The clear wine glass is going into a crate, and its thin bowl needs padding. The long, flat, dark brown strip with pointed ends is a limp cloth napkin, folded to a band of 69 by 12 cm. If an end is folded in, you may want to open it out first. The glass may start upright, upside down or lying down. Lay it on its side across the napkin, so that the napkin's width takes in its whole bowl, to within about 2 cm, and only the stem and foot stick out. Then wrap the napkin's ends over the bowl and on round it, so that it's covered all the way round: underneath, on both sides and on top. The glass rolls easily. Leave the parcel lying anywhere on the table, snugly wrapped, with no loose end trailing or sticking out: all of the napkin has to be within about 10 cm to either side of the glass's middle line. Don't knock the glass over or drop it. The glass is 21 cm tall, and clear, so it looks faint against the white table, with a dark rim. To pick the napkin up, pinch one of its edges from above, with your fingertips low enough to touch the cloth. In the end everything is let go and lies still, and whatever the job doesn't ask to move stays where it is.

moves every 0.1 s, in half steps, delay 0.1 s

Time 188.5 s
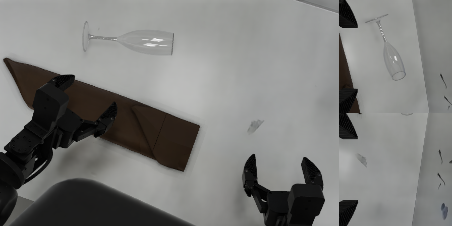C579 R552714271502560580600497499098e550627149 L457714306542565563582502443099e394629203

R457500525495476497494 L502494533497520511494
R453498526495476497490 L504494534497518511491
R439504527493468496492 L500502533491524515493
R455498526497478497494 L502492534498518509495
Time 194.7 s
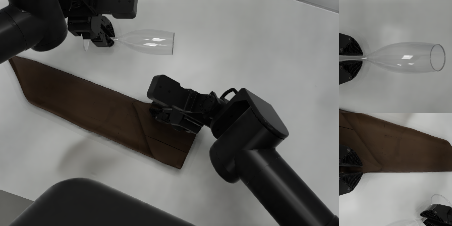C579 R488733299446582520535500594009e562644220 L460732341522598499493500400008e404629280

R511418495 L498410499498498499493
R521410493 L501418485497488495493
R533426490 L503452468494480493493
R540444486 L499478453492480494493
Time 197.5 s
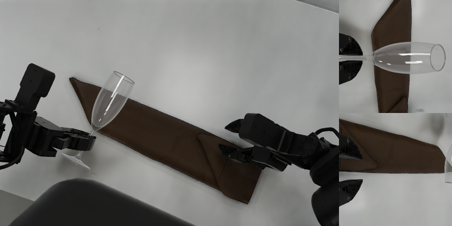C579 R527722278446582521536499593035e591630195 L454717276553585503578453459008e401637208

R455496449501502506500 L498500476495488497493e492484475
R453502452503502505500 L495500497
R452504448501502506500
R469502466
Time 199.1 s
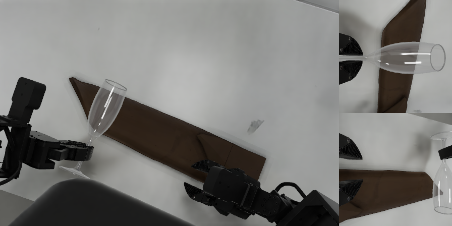C579 R509723258442577525539500592035e588630181 L453717272554584504580450466008e397632204

R496498501
R496498501
hold
hold
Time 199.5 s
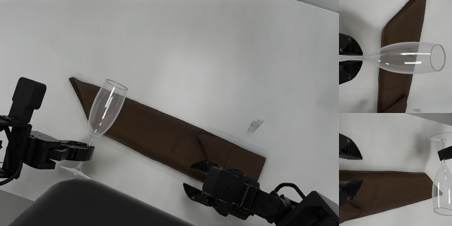C579 R509723258441577525539500592035e588630181 L454717272554584504580450467008e396632205

hold
hold
R506498509498516499500
R514498517495532497500
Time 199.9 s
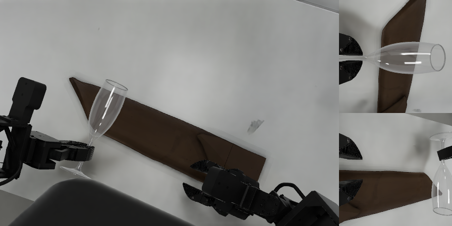C579 R509723259443578527543500590035e586630180 L454717272554584504580450467008e396632205

R515498521493538496500
R515498521493538496500
R514494521495536497500
R515496521495536495500
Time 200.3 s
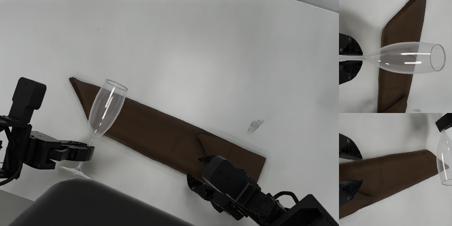C579 R513723263455581538566501575035e580633176 L454717272554584504580450467008e396632205

R515498521493538496500
R514496521493538498500
R509498512496522499500
R509498510498518499500
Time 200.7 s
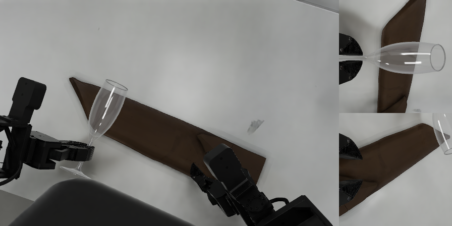C579 R515722267466583544581502559035e572637172 L454717272554584504580450467008e396632205

R514500513497524497500
R507498513495524497500
R503498505498512499500
R506498507498512500500
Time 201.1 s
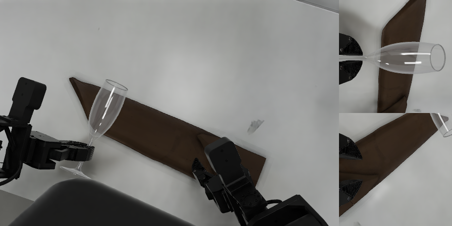C579 R517722269474585546588501547035e565639171 L454717272554584504580450467008e396632205

R511500510498518499500
R509498512497520497500
R506498509498518499500
R505498505498510500500
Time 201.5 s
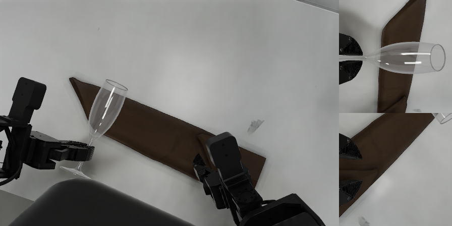C579 R519722270481586547593500537035e560640170 L454717272554584504580450467008e396632205

R504500501
hold
hold
hold
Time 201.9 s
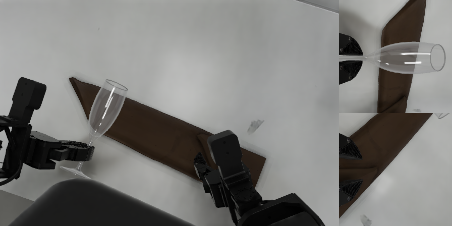C579 R519722271482586547594501535035e558641170 L454717272554584504580450467008e396632205

R500520502
R500534502500498498500
R499540496
R498530499
R500524498500498500500
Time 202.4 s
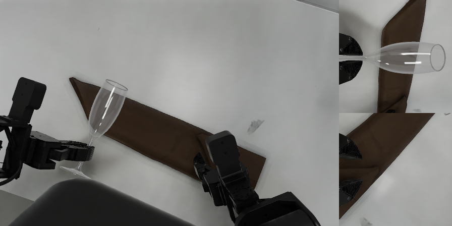C579 R519728271482587547594500535035e557641171 L454717272554584504580450467008e396632205

R500520500
R501518498
R501516498
R500516498
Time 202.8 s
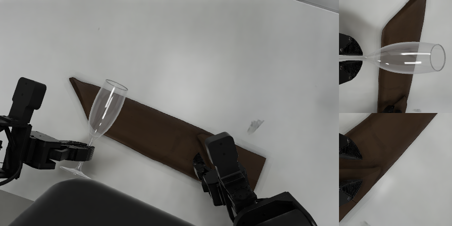C579 R519731271482587547593500536035e557642172 L454717272554584504580450467008e396632205

R500516498
R500514498
R500510498498498500466
R500506498498498500466
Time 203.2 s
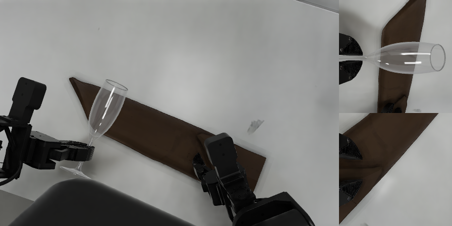C579 R519733271482586547593500536026e557642173 L454717272554584504580450467008e396632205

R501504496498500499475
R502506493500500498492
R503504495500500498492
R503504495500500498492
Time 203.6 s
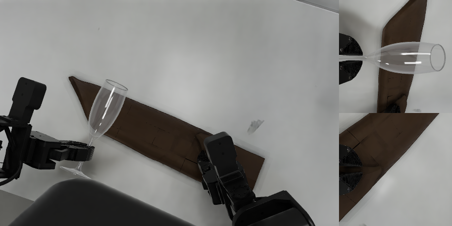C579 R519733271482586547593500536009e557642173 L454717272554584504580450467008e396632205

R501504496
R501502498
R501502498
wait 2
R507462494
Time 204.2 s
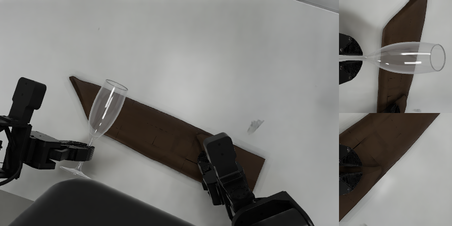C579 R519734271482586547593499536009e558642172 L454717272554584504580450467008e396632205

R514422490499498502492
R532400494
R548402492
R532442496
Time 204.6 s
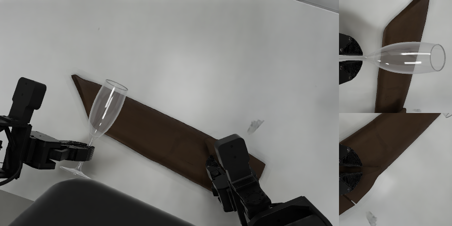C579 R526719267482588545593501537009e562639169 L454717272554584504580450467008e396632205

R508474506
R495492505
R495492505
R496492507
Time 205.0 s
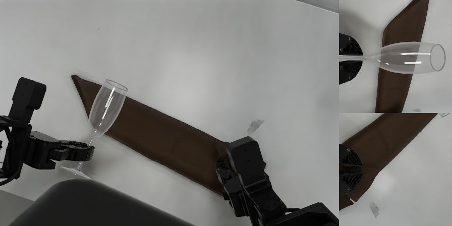C579 R527717266482587545593500537009e564637167 L454717272554584504580450467008e396632205

R496492509
R498494507
R499496504
R499496502
